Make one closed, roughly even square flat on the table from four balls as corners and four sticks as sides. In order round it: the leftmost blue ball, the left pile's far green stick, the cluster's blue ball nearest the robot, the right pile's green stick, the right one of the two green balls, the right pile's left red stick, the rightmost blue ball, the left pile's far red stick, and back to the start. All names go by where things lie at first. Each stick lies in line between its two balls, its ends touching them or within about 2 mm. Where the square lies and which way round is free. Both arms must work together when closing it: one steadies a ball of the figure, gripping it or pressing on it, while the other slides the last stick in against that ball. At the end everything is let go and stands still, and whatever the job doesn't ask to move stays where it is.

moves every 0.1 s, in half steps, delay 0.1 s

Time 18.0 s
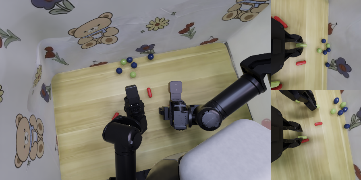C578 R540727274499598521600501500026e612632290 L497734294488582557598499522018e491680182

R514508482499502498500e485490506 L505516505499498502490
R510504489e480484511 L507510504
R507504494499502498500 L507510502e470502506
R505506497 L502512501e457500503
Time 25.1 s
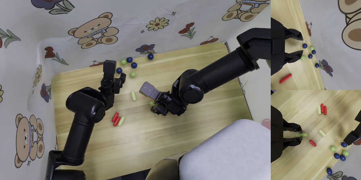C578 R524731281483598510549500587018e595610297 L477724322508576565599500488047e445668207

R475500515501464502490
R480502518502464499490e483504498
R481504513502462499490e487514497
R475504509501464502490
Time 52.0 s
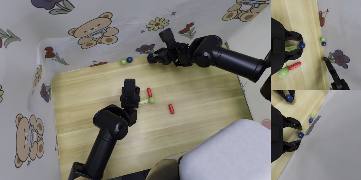C578 R522733350452580535573514567047e616642284 L495738307501576565600500498034e458676194

R500514500 L502500499
R500514500 L501498498
R499514498
R499514498 L502498499
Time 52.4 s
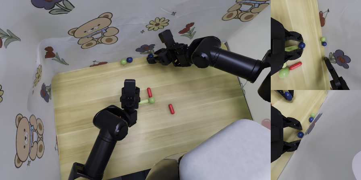C578 R522736350452580535573514567047e614643284 L496738307501576565600500498034e458676194

R499510498 L502498499
R499504498 L501498498
hold
hold
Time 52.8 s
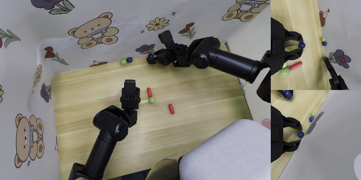C578 R522737350452580535573514567047e614644284 L496738306502576565600500498034e458676194

hold
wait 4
R500500500500500500460 L500500500500500500515
R500500500500500500460 L500500500500500500515
R500500500500500500461 L500500500500500500513
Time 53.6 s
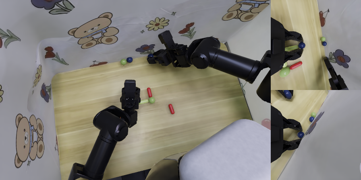C578 R522737350452580535573514567036e614644284 L496738306502576565600500498038e457676193

R500500500500500500467 L500500500500500500506
R500500500500500500467
R500500500500500500467
hold
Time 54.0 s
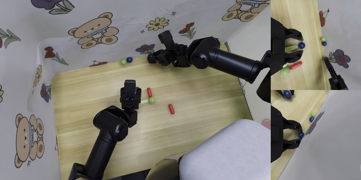C578 R522737350452580535573514567034e614644284 L496738306502576565600500498047e457676193

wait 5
R499490498 L500490500
R499480498 L500482500
R496462486500498500490 L498460499
R496446476500494500490 L494444493
R490452455501486502490 L481450476500500500500
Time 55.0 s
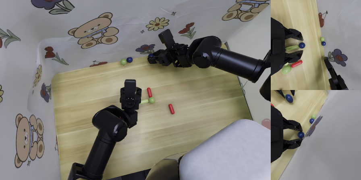C578 R522731346452581534571514569034e617642284 L496731305502577564600500498047e456675192

R489464443502482501490 L470466456500504500500
R492478438500484500490 L466478451
R491488436500482500490 L465488447498510501492
R490494432500478500490 L466496441496516499492
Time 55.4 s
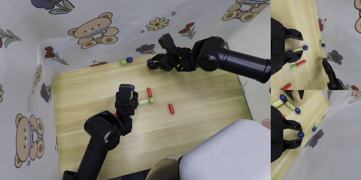C578 R520726335447580528562514577034e623640283 L491726295505577564600499493046e449670185

R491500428499476498490e517508487 L458498441496514501493
R492506430499480498490e514516484 L461498440495518503488
R488510431499486502490 L462500435492524502490
R490514432498486501490 L462498442494522502492
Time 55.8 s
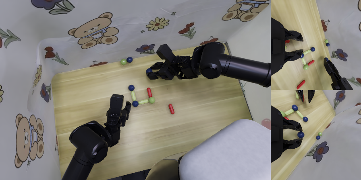C578 R518727321444580521551514585034e626641281 L484726283514579559598499479033e437659177

R495524450500490500490 L460500440495522503493e445424465
R495530466 L462504444495522503495e451424470
R499532471 L466504451495518503500
R497520480 L477504467497512503500
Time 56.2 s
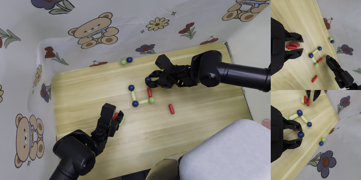C578 R517732313443580518547514587034e626644279 L477726272521582554594499465027e427645171

R499514490 L483506474499510502500
R499510498 L486508477499510502500
R500512500 L486508477497510503500
R500510500 L487508483496508501500
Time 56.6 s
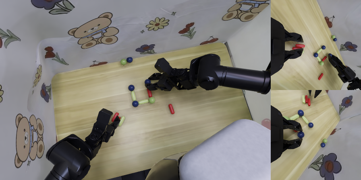C578 R517734312443580518547514587034e626645278 L475727267524583551591500458027e423637170

R499508498 L486506487498506501500
R499508498 L487506491
R500504500 L492508494499504502500
L495512497
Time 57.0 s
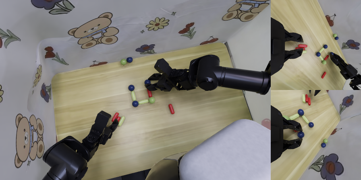C578 R516735312443580518547514587034e626646278 L473728265525583549589500454027e421634170

L498514501498504501500
L498512501
L496506501
hold
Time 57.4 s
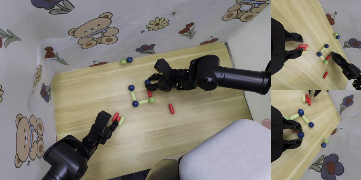C578 R516735312443580518547514587034e626646278 L473730265526584548588500453027e421635170

hold
hold
Le514518484
Le531538469
L503496503e544548462
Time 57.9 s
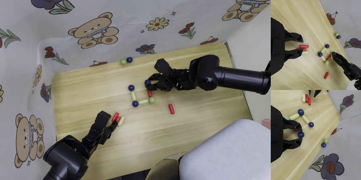C578 R516735312443580518547514587034e626646278 L472731264525584547588500452027e424638168

L503494505e547548465
L503494505e549548466
L503496505e552546470
L503496505e555544473
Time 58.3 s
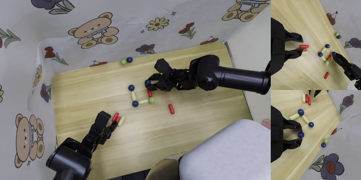C578 R516735312443580518547514587034e626646278 L472731264525584547588500452027e432646162

L503494505e557544475
L505494505e560542478
L505494505e561540482
L505496505
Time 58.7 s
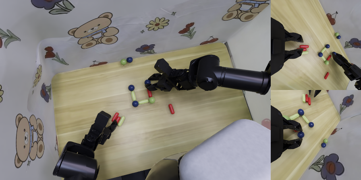C578 R516735312443580518547514587034e626646278 L472731264525584548588501452027e443655158

L507498504
L503498503
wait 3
R501504498 L506512509500502500500
R501508496 L511524518
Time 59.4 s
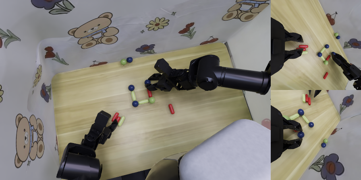C578 R516735312443580518547514587034e626646278 L473731265526584548588500453027e446657157

R501508496 L507520513
R500506494 L504518509
R500506494 L502520508
R500504494 L502516506
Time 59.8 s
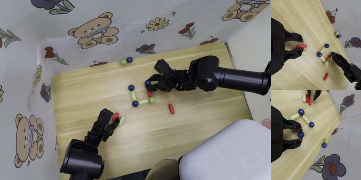C578 R517737311443580518547514587034e626646278 L475736268526584548588500452027e446659160

R501502496 L495512505
R501502496 L490510509
R501502496 L489510507
R501502496 L491510504
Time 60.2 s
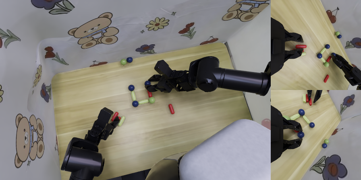C578 R517737311443580518547514587034e626646278 L474737269526584548588500452027e446660161

L493510504
R501500496 L491510504
R501500496 L491510506
R501502496 L493508504
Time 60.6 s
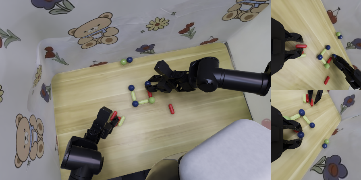C578 R517737310443580518547514587034e626646278 L473739270526584548588500452027e446660162

L494504502500502500473
L496500501500502500473
L496500499500500500482
L498500499500500500483
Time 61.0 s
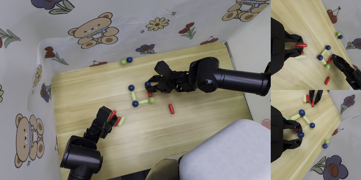C578 R517737310443580518547514587034e626646277 L473739270527584548587500451018e446660163

L498500499500500500483
L498500501500500500483
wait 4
L498490501
L498478501
L504452507
L509436512
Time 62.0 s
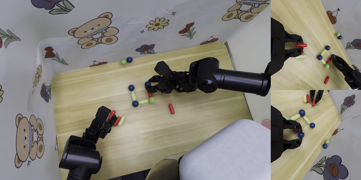C578 R517737310443580518547514587034e626646277 L472737270527584547587499452018e445660163

L524440537504504501490
L537456552504508501490
L546466556502508499490
L548476558502512499490
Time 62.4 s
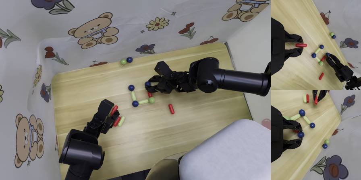C578 R517737310443580518547514587034e626646277 L477727276528584547586500449018e444663171

L552486563502516499490
L551496559500518500490
L530498536500510500490
L530500536500512500490
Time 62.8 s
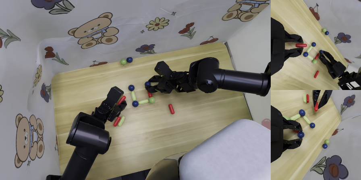C578 R517737310443580518547514587034e626646277 L486725288532583545581500441018e442666187

L541502545500518500490
L549498560500522500490
L528500536501514502490
L529500538502510501490
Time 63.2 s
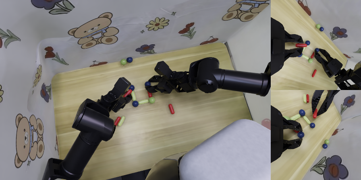C578 R517737310443580518547514587034e626646277 L493725296537584540574500432018e441666200

L541504545500512500490
L549500560500516500490e511492580
L531500537500510500490e504492553
L530512536500506500490
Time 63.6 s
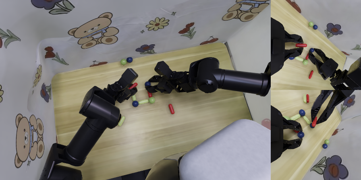C578 R517737310443580518547514587034e626646277 L500725305540583537568500427018e443666211

L536526542
L541524545500504500490
L528516530
L514524515
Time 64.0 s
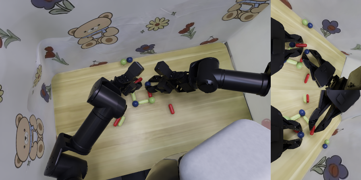C578 R517737310443580518547514587034e626646277 L507729314541584536566500425018e447666219

L508532506
L505534503
L505528503
L504522501
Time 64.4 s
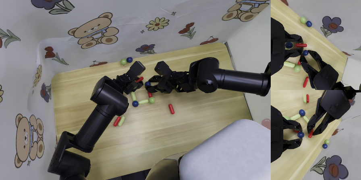C578 R517737310443580518547514587034e626646277 L507734315542583536566500425018e449667220

L504516499
L504516499
L502516501
L502518499
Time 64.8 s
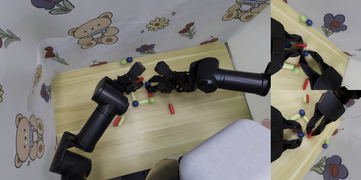C578 R517737310443580518547514587034e626646277 L508737315542583536566500425018e450667220

L502516499
L503510497
L503504497
hold
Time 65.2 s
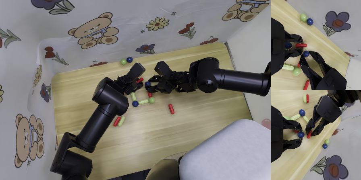C578 R517737310443580518547514587034e626646277 L508739315542584536566500425018e450668220

hold
hold
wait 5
L499502498500506500490
L497502497500510500490
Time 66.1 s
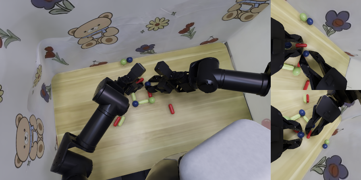C578 R517737310443580518547514587034e626646277 L508739315542583536565500424018e450667220

L492502492501514502490
L491502490501518502490
L495502489501522502490
L495504489501522502490
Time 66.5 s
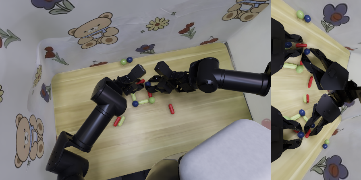C578 R517737310443580518547514587034e626646277 L509739313546583531556500417018e447665221

L495504489499522502490
L493504487499522502490
L491502490500520500490
L493502487500518500490
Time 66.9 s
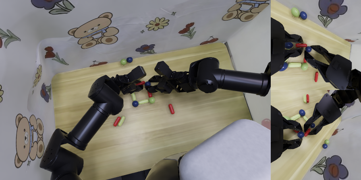C578 R517737310443580518547514587034e626646277 L509739311550583523540501408018e443662223

L497502488498518501490
L499502490498516501490
L500502492498514501490
L500502492498514501490
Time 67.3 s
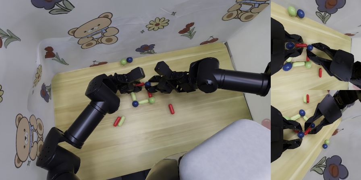C578 R517737310443580518547514587034e626646277 L508739309552584517530501405018e442659224

L502502491500512500490
L502502491499510498490
L501502489498508499490
L502502491498506501490
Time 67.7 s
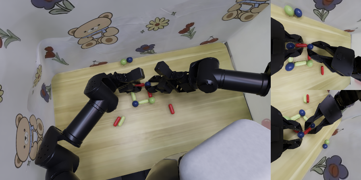C578 R517737310443580518547514587034e626646277 L508739309553584514523501403018e441658225

L502502493
L502502493
L502502493
L502502493
L502502493
L502502493
L501502496
L501502496
L501502496
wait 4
R500498500
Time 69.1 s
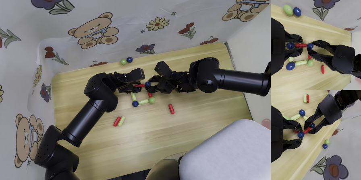C578 R517737310443580518547514587034e626646277 L508739308553584513522501402018e441658226

R498498501 L499500498
hold
L498500499
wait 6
R498498499500498500515 L498500501500500500514
R498498499500498500515 L498500501500500500513
R500500500500500500513 L498498501500500500511
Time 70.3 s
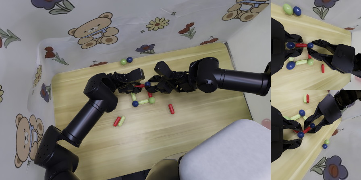C578 R516737310443580518547514587042e626646278 L509739307553584512521500402026e441658226

R502502499500500500506 L499498504
L499498504
L499498504
L499496504
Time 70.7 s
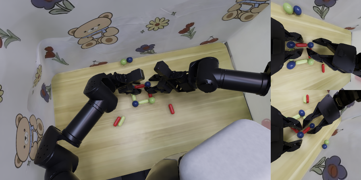C578 R516737310443580518547514587047e626646278 L508740307553584512521500402029e440658225

L500496506
L499496504
L499496504
L500496506
L500496506
L502496506
L499496504
L499496504
L500496506
L500496506
L502496506
L502496506
L499496504
L499496504
L500496506
L500496506
L500496506
L502496506
L502496506
L499498504
L499498504
L500496506
L500496506
L499498504
L499498504
L499498504
R500490500 L499488504
R500482500 L499478504
R501458502 L499454504
R501440504 L495436505
R522428507502506501500 L475420498503496497500
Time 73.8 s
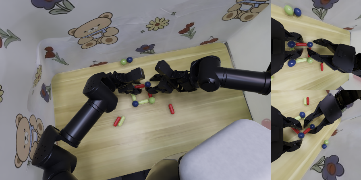C578 R517732309444581517547514587047e628644278 L508734306553584511521499402029e439656225

R545428507503512503500 L456418489503494497500
R547454506503512503509 L451446488502492499509
R532478502503512503509 L467474492502494499509
R522492496501510502507e523506477 L475490492501496498507
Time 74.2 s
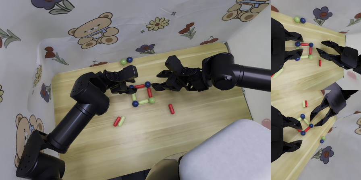C578 R525722311444579523553513583051e637639276 L501722304554583514525500403033e432652221

R518492497501508502500 L478490495501496498500
R515492500501508502500 L481492497502496499500
R510494499 L487492497502496499500
R508494500500504500500 L487494499
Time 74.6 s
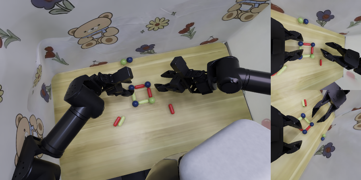C578 R529721311445579527558514580055e641640272 L497721302555582516528500404038e429650217

R509494502501504502500 L487496499502496499500
R508494500501504502500 L487496499
R510496499501504502500 L487496497
R502496499 L492496500
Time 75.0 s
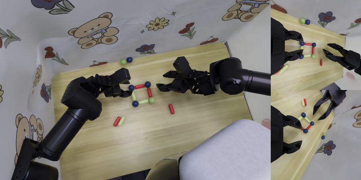C578 R531720311445578528561514578055e643639271 L495720302555582517529500404038e428650215

L497498503
R498496501 L501496502
R498496501 L501496502
R498496501 L501496502
R496496501 L499498502
R496496499 L499498504
R498496499
R498496499
hold
